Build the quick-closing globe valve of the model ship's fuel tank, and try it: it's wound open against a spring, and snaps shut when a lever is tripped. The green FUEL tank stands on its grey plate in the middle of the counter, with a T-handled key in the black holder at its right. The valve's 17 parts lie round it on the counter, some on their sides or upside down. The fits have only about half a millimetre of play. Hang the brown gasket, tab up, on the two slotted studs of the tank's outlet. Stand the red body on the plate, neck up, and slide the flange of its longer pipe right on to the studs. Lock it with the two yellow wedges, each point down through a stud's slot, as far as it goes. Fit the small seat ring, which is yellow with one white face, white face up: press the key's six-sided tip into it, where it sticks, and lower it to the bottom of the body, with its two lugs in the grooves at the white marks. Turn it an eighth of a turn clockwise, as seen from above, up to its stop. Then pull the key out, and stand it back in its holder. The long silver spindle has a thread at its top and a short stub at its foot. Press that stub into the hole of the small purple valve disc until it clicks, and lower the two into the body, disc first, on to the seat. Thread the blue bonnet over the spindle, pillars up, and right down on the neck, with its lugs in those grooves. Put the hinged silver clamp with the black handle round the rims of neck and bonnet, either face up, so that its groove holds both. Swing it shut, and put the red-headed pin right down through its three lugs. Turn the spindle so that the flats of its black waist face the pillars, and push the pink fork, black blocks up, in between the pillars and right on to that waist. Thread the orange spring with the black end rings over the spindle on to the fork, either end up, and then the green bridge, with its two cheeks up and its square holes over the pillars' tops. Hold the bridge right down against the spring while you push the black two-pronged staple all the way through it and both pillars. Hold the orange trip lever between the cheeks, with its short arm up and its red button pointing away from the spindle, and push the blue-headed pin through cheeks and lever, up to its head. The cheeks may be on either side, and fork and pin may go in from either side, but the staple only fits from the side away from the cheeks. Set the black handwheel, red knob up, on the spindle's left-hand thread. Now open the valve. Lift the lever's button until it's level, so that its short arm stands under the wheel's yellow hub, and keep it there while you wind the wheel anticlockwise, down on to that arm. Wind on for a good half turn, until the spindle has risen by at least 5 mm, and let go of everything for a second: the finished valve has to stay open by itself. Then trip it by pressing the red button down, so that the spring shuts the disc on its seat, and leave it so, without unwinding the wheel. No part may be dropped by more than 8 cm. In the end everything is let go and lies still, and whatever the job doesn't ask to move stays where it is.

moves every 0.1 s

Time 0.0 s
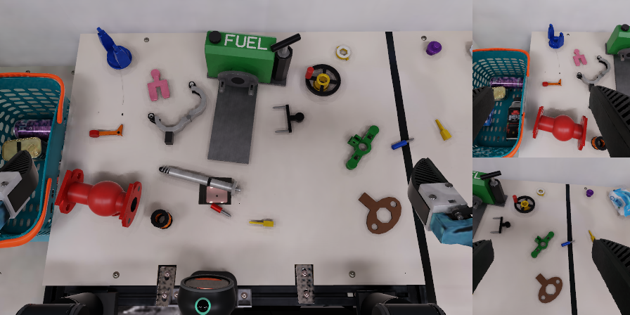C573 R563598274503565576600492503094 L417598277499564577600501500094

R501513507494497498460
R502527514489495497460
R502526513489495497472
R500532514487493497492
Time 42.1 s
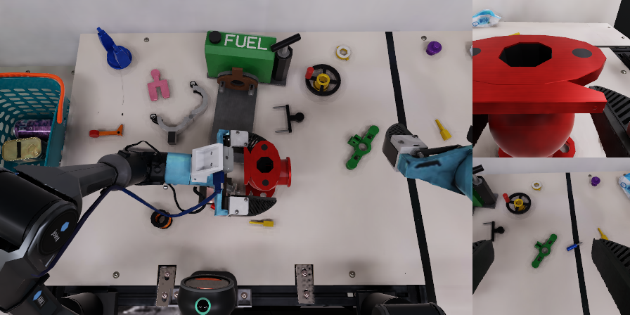C573 R564612290505571571600498496094 L512659286597523497497500400091

L500500505
L499498507
L499498506
L500498506
L499499506
L499499506
L500499505
L500499504
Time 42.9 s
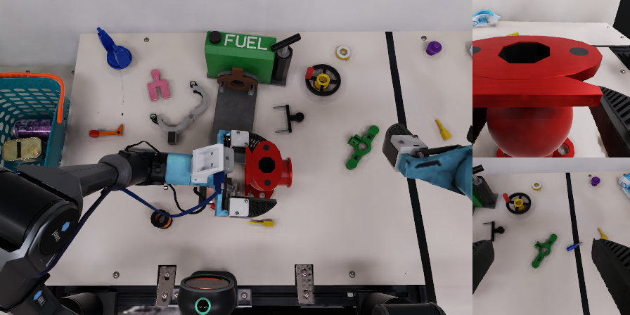C573 R564612290505571571600498496094 L512659286597522497497500400092

L500500503
L500500502
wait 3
R495512500495503506500 L494500501501499502500
R491524499491506513500 L488499501501498503500
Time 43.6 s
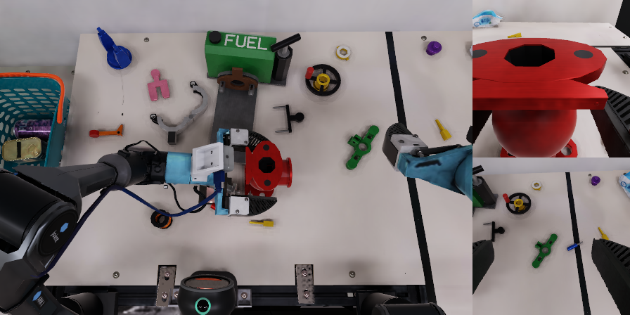C573 R563613290504571570600500494094 L512659287597523498498501400092

R486533497487508518500 L484498500500498504500
R482539494485509520500 L482501497499499505500
R481542491483510520500 L482502494498500505500
R482541489483511520500 L482503494498500505500
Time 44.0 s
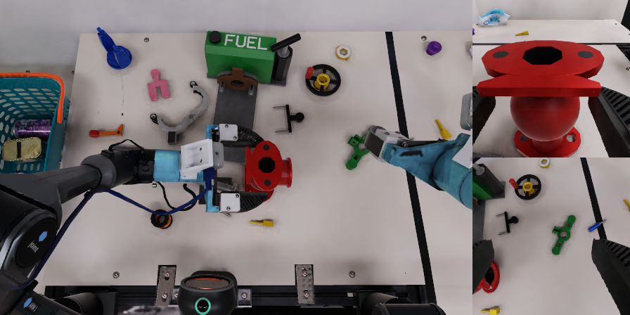C573 R558623290495580560597518484094 L507657288597526502501503400092

R482539488482511519500 L482504495498500505500
R482538487482511519500 L482505496498499505500
R481535487482512519500 L480506499499498504500
R480533486482512519500 L479507500499497504500
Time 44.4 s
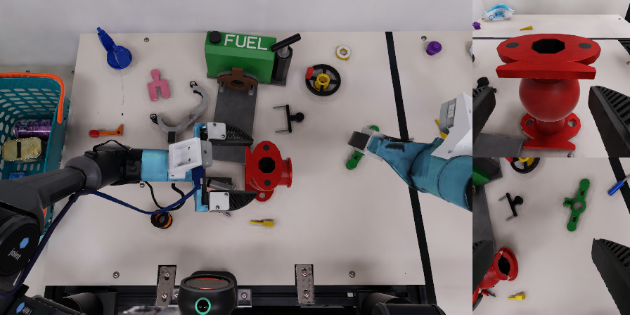C573 R553633288485587547589532468094 L501656289596529505504503400092

R479531486482512519500 L473509505500495504500
R478530485482511519500 L468510509501493504500
R477527486483511519500 L465509515503490504500
R476524486483510518500 L464508519504488504500
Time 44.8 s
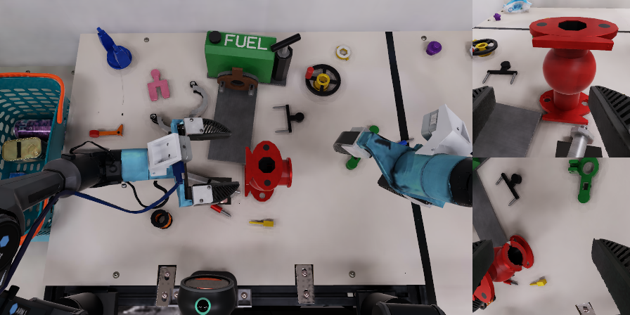C573 R546641286473590535577542452094 L491657295594531515514505401092

R481519488486508514500 L472506515504491504500
R481517489486508514500 L474502520505489504500
R480516489486508515500 L475498526506487504500
R482515489487507514500 L479498523505488504500
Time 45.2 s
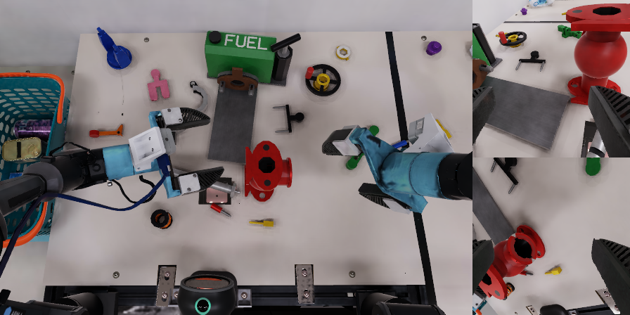C573 R541645285464589527566545440094 L482657303590533529526513404092

R480514489487507515500 L477496525505487504500
R478513489486508515500 L475495526506486504500
R480511490487507514500 L478496522505488504500
R479510491487507514500 L476494523505487504500
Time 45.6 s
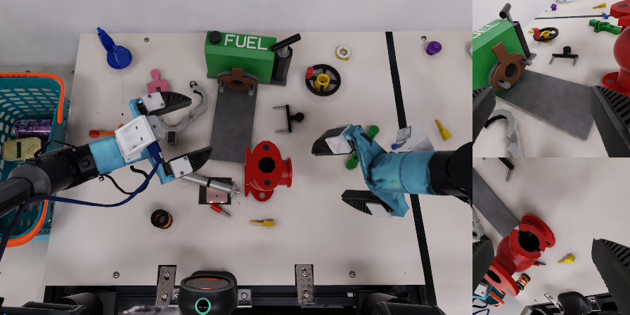C573 R535648284454586521555547431094 L475654312583534544539522410092

R478509491487508515500 L473492524505486504500
R480508492488507514500 L475493522504487504500
R480507493488508515500 L473491522504486504500
R479506495487509516500 L470490523504485504500
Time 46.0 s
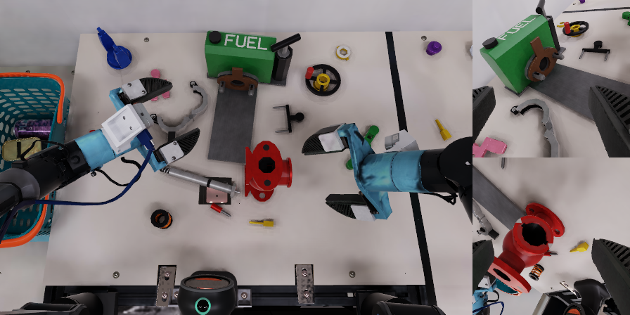C573 R530650284444581517543546422094 L467651319574534558551529419092

R481506496488508514500 L472490521504487503500
R482505497488509514500 L470488521504486503500
R482505498488510515500 L468485521504485504500
R483504498489509514500 L470485519504486504500
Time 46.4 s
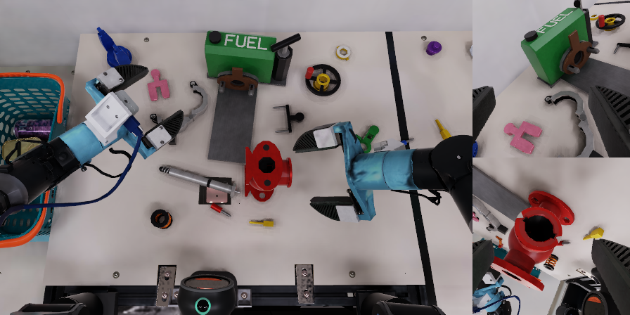C573 R524652284435575514529542414094 L457646326562534571562535429092

R484504500488510514500 L468484519504486503500
R485503501488510514500 L465483518504485503500
R487503501488510513500 L467484516504486502500
R487503501488511513500 L466482514504485502500
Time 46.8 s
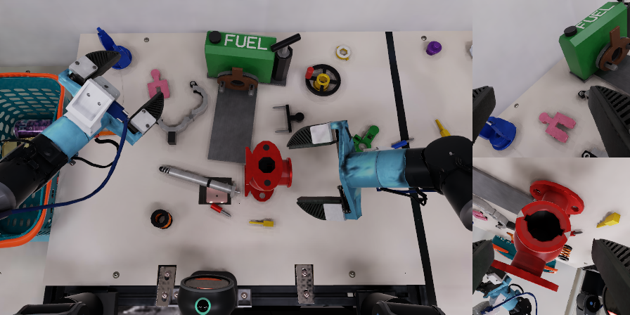C573 R520653286428568514516535408094 L447641332549532581571540442092

R487502502488511513500 L464481512503485502500
R488502502488511512500 L466482511503486502500
R492501500492508509500 L464481509502485501500
R496500498495504506500 L464481507502485501500
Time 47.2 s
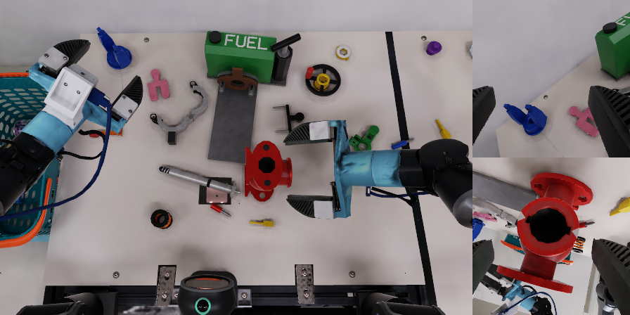C573 R518654287423562515504528404094 L435635335534530589578543455092

R497500496496502504500 L465482505502486500500
R498500496497501503500 L476488504501490500500
R498500496497501503500 L480490502501492500500
R498500496497501503500 L483491500501493500500
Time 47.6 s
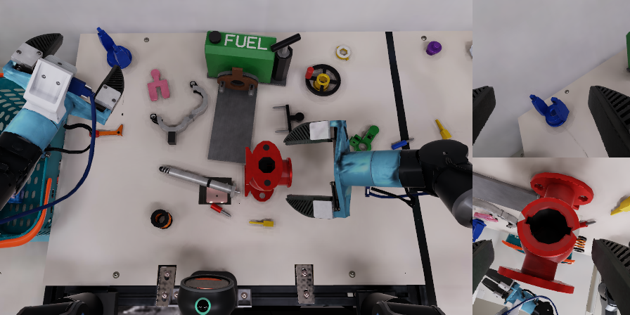C573 R518654287423562516503528404094 L427630336523528593583544466092

R498499496498501503500 L483490500501493500500
R498499496 L485491500500493500500
R498499497 L487493500500494500500
R499499498 L489495500500496500500
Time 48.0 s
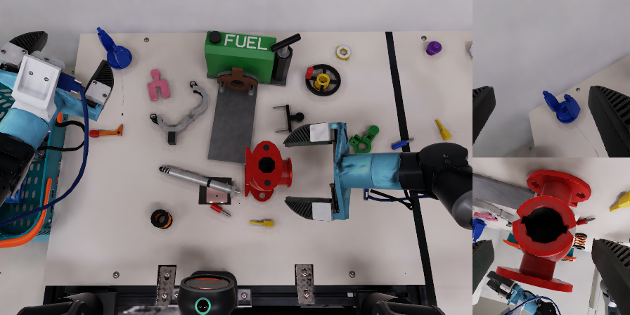C573 R517654287422560515501526403094 L423628336517528595586544472092

L491495500501497500500
L491495500501497500500
L491494500500496500500
L493495500500497500500
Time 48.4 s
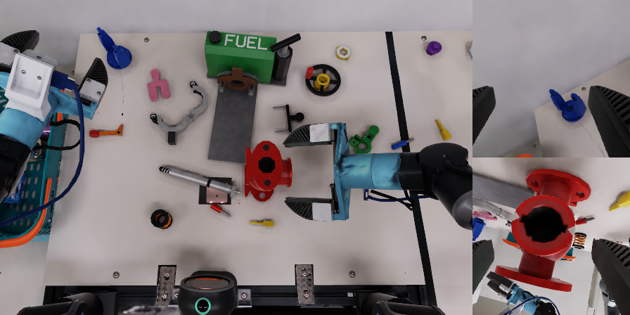C573 R517654286422560515501526403094 L420626336514527595587544475092

L495497500
L498499500
hold
hold
L486492498500494499500
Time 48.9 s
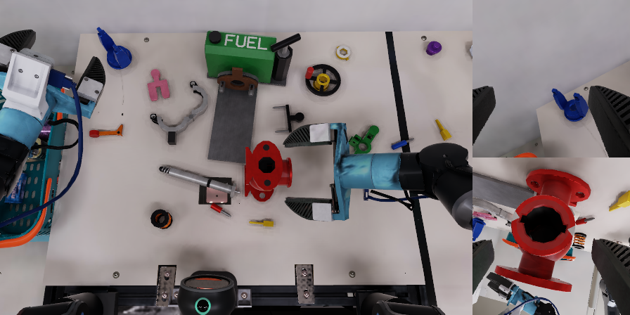C573 R517654286422560515501526403094 L419626336512527595587543476092

L473484495501489498500
L468481494501487497500
L466480490501485495500
L466480487500485494500
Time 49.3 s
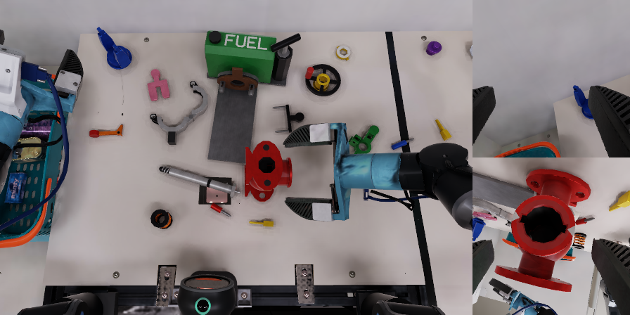C573 R517654286422560515501526403094 L410620334501526597590541488092

L470484487500486495500
L469483484500486493500
L468483481500485492500
L469483480500485492500
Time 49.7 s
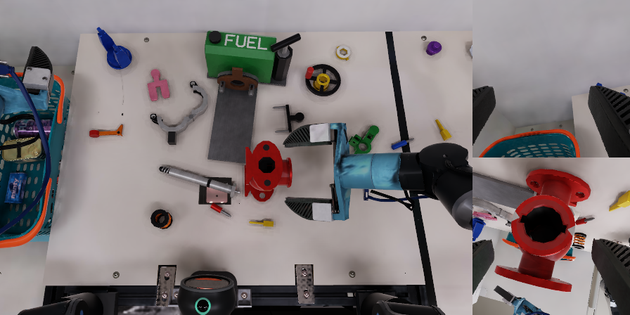C573 R517654286422560515501526403094 L398613328484526595594534506092

L471484476499485489500
L473486472499485488500
L479490476499488490500
L488492474499491487500
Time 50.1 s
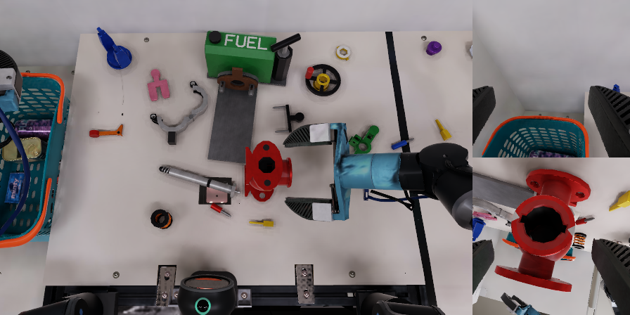C573 R517654286422560515501526403094 L390608320473529592595523521092

L494493471498492483500
L499494467498493480500
L504496467498495478500
L511501468497496478500
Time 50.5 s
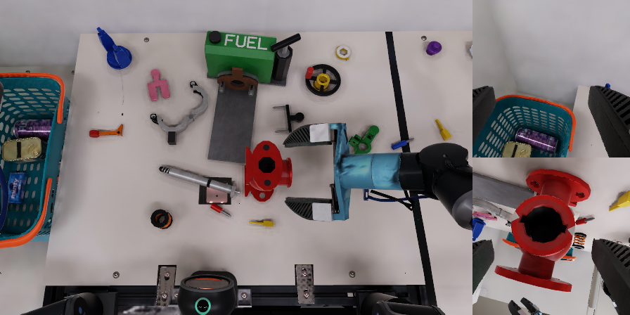C573 R517654286422560515501526403094 L390606309472537589596502529092

L515504470497497478500
L519509472495498478500
L523512475495499477500
L528515479494501477500
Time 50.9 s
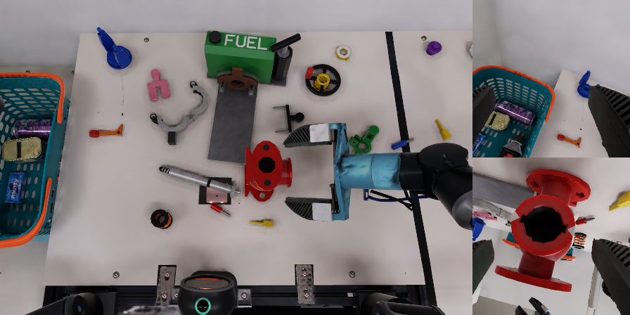C573 R517654286422560515501526403094 L396608299480547586593481532092

L531517482494503477500
L533520487493504478500
L535522490492506478500
L536527493490506479500
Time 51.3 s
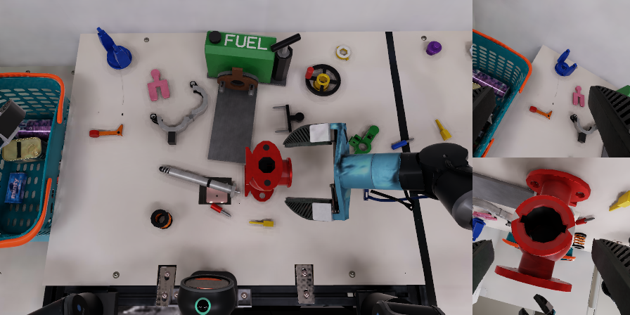C573 R517654286422560515501526403094 L407613295496555583587461530092

L537531494489507479500
L536533495488507479500
L537533495487508479500
L539530494487508479500
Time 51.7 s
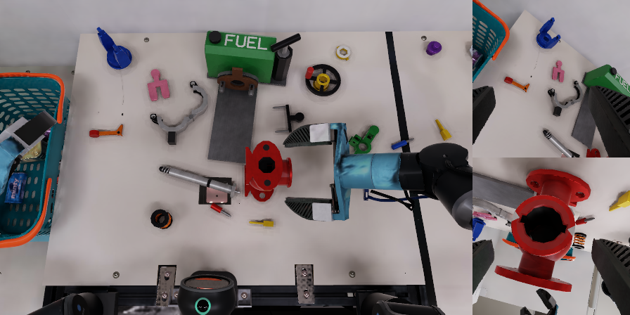C573 R517654286422560515501526403094 L418620293514562578579446529092

L538529494487508480500
L528521495490506485500
L525518495491505486500
L525516494491505487500
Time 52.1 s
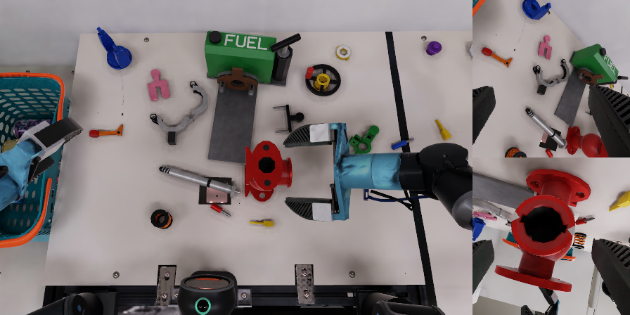C573 R517654286422560515501526403094 L426624292529564571571436529092

L525516494491505487500
L519514495493504490500
L517512495494504491500
L515511495494504492500
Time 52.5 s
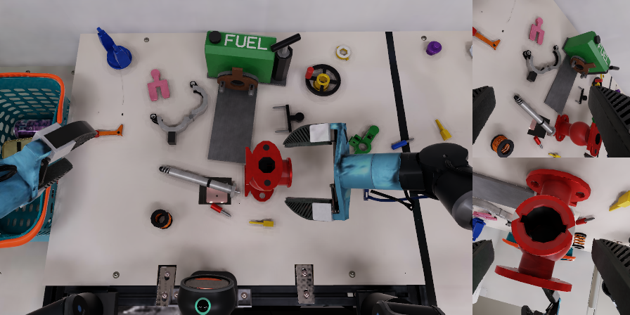C573 R517654286422560515501526403094 L432626290538564567565431530092

L515510495494504493500
L514510495494504493500
L513510495494504493500
L513510495494503493500
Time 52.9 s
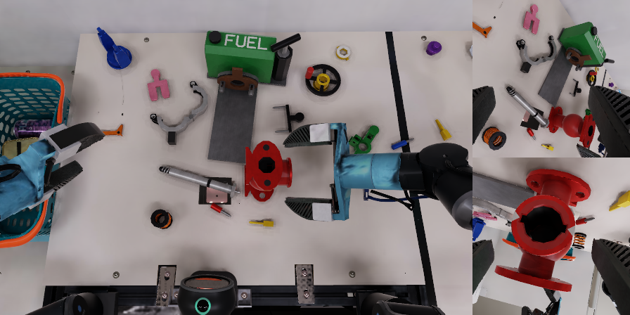C573 R517654286422560515501526403094 L435627290543564564562428530092

L513510495495503494500
L510509496495503495500
L508508497496502496500
L506508497496502497500
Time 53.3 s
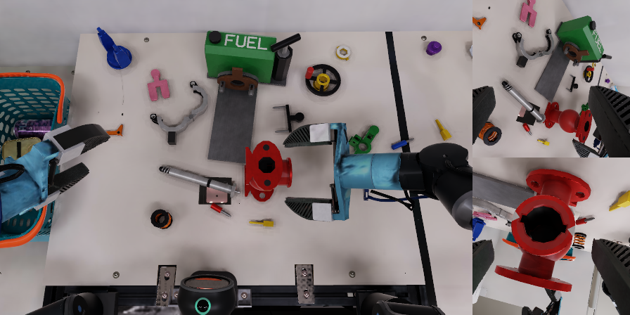C573 R517654286422560515501526403094 L437628289546563562560426531092

L505507497497502498500
L504507497497502498500
L504507497497502498500
L503506498497501499500
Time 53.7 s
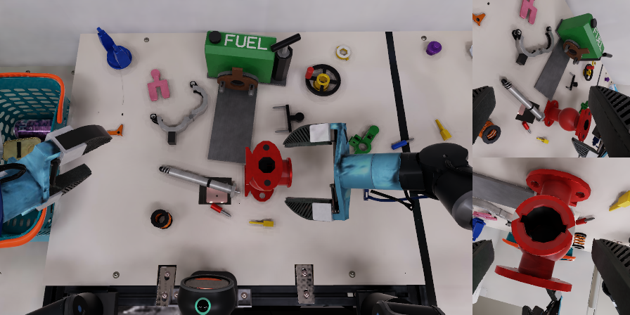C573 R517654286422560515501526403094 L438629289548563561559426532092

L502504499
L501502500
hold
hold
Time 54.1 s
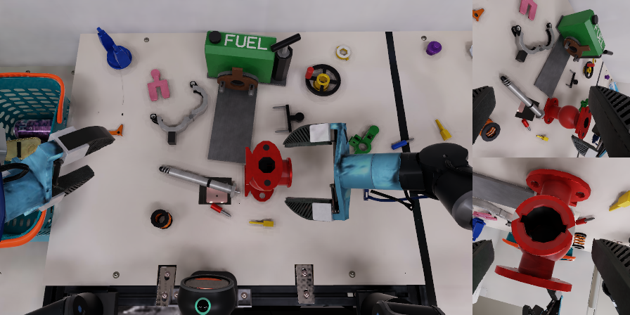C573 R517654286422560515501526403094 L438629288549564560559425532092

hold
hold
R490505501
R482510502500499500500
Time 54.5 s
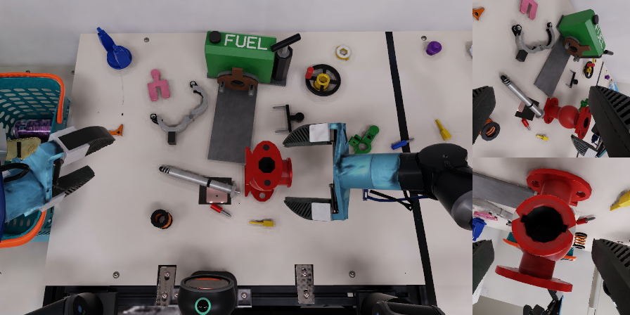C573 R517654286422560515501526403094 L439629288549564559558426532092

R479512503
R481514503
R485514503
R488513503
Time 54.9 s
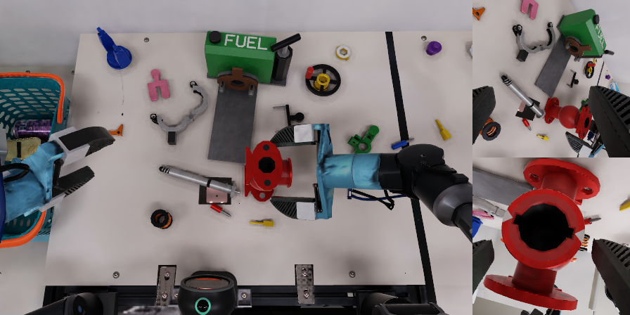C573 R511656287421560515502527404094 L438630288549564559559426532092

R490512502
R491511502
R492511501
R492511501
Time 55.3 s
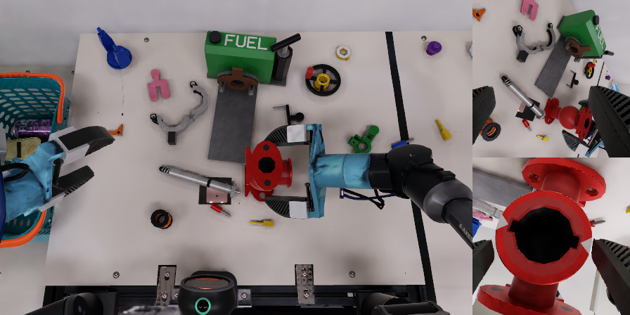C573 R507658288421560516501527404094 L438630288548564560559426532092

R492511501
R494509501
R497507500
R498506499
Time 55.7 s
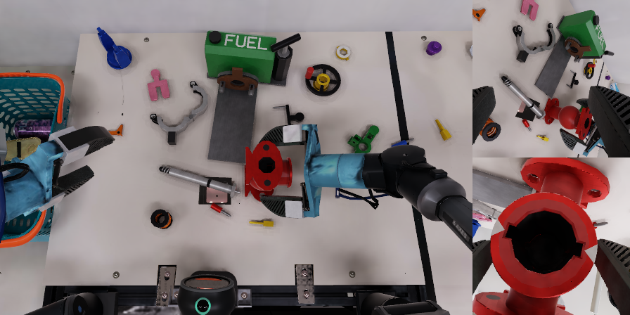C573 R506660288421560516501527404094 L438630288548564560559426532092

R499506499
R499506499
R499506499
R499505499
R499503500
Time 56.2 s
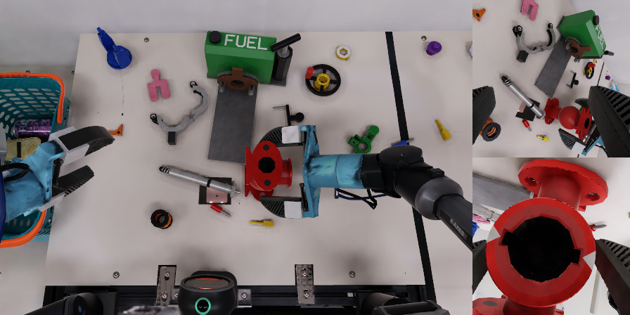C573 R506661288422560515502526404094 L438630288548564560559426532092

hold
hold
hold
R500499500501500501460
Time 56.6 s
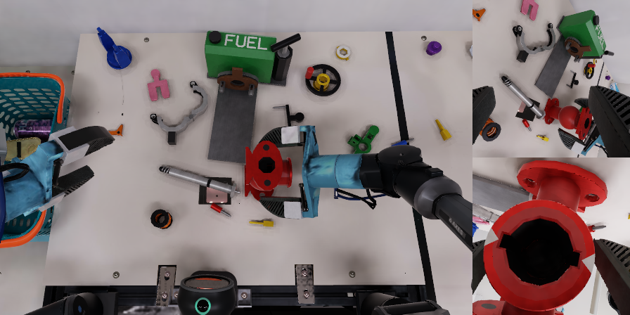C573 R506661288422560515502526403087 L438630288548564560559426532092

R500499500501500501460
R500500500500500501460
R500500500500500500460
R500500499500500500460
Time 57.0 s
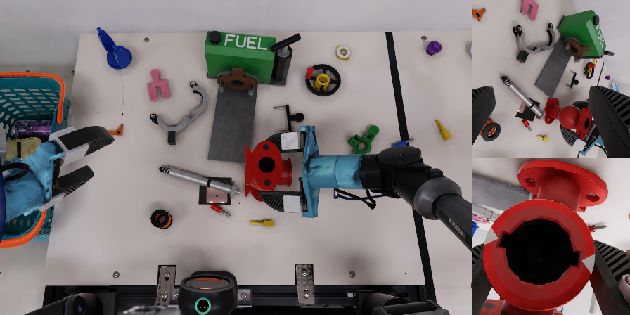C573 R506661288422560515502527404072 L438630288548564560559426532092

R500500499500500500460
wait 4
R500490499
R500481499
R498474498502497497490
R496467497505494495490
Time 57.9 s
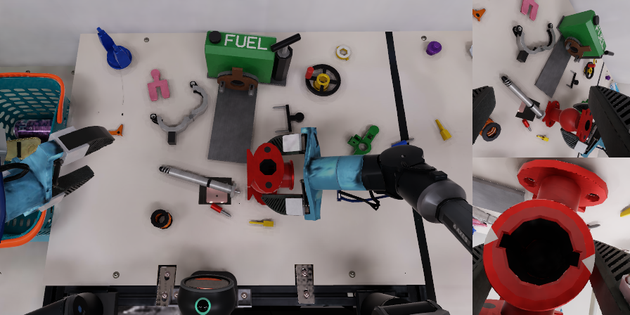C573 R507660286424564513504525403072 L438630288548564560559426532092

R494465500510491491490
R493466501513490488490
R493469503516490487490
R495471507518491486490
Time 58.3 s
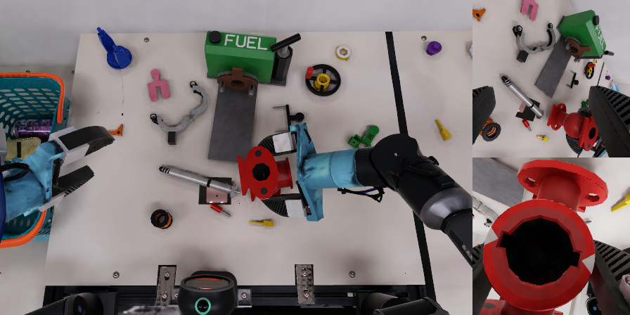C573 R505654284432573510521532408072 L438630288548564560559426532092

R496468513521492487490
R496465517523494488490
R496464521524494488490
R496465522524494488490
